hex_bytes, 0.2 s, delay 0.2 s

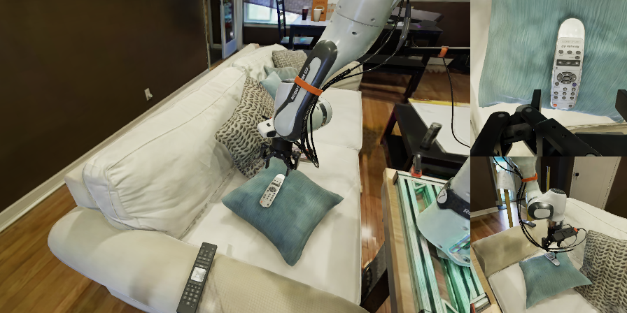R 150 596 696, -5 100 -2, 85 3 -52, 75. Camera 844, -1 60 80, 100 1 0

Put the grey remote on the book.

7FC8038E07DB7FD817209
